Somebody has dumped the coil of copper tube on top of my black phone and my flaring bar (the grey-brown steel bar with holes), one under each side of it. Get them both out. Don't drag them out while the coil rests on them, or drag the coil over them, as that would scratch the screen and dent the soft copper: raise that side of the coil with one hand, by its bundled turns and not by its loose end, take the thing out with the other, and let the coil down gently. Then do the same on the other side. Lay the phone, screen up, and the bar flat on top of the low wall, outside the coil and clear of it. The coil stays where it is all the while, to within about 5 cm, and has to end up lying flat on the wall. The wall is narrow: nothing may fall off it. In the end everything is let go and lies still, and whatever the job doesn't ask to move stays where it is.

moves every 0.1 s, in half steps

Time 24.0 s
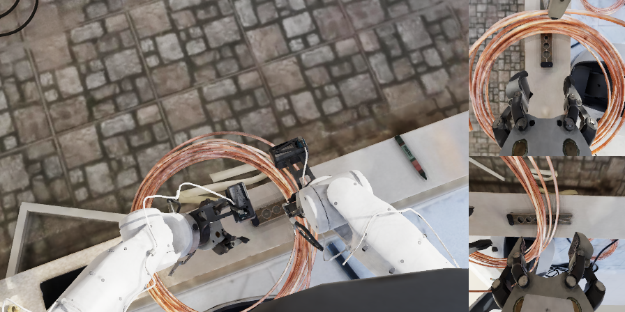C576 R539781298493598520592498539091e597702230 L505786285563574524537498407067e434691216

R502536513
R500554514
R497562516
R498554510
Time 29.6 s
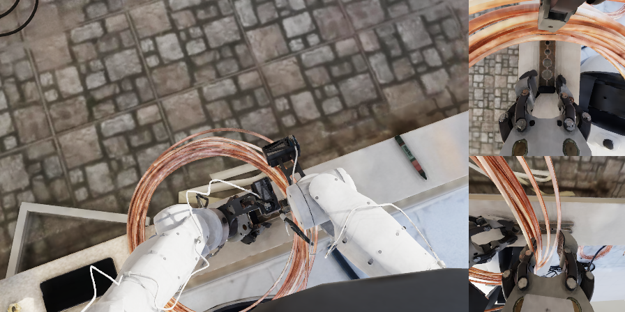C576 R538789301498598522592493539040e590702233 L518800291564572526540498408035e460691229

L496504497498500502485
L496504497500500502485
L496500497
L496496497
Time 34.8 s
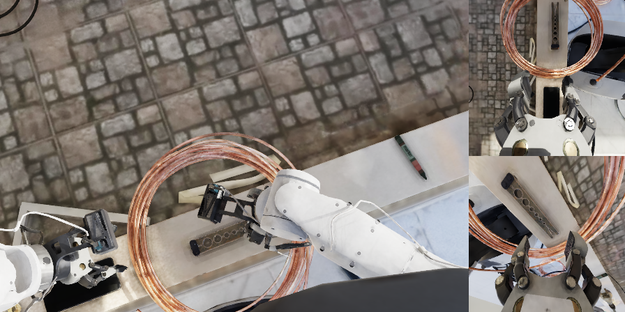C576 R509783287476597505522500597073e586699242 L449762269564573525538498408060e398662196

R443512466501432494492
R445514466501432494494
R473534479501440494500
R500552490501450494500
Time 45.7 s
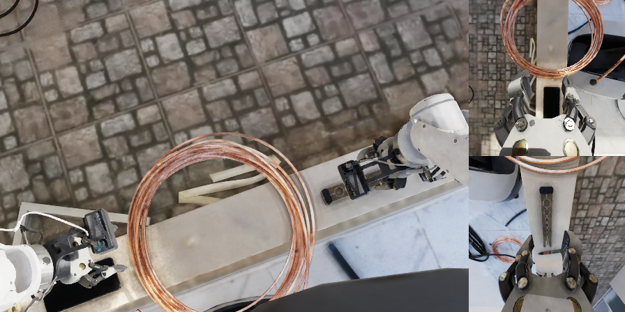C576 R571779310475596491465499594057e618669263 L449762269564573525538498408060e398662196

hold
hold
hold
hold
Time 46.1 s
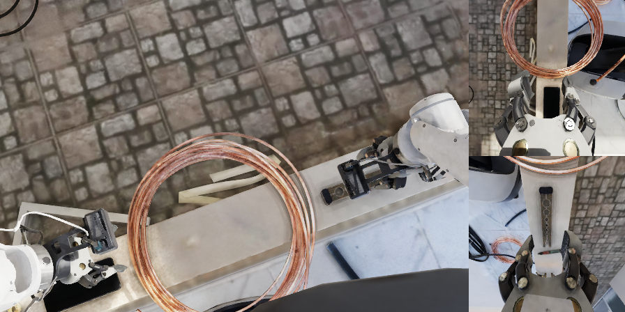C576 R571779310475596492465499594057e618669263 L449762269564573525538498408060e398662196

hold
hold
hold
hold
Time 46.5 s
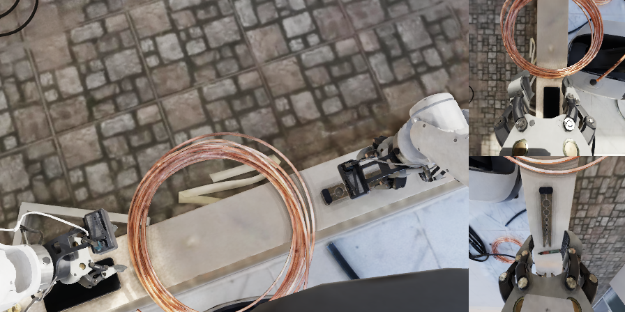C576 R571779310475596492465499594057e618669263 L449762269564573525538498408060e398662196

done
